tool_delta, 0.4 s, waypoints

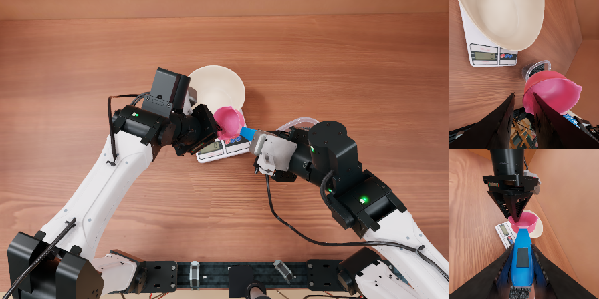R 62 653 237, -65 51 57, 33 -48 81, 27. L -32 706 269, 56 80 21, 74 -60 30, 30. Camera 902, -2 95 31, 100 2 0

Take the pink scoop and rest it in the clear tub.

R486517483497482486473 L508506450494499552501
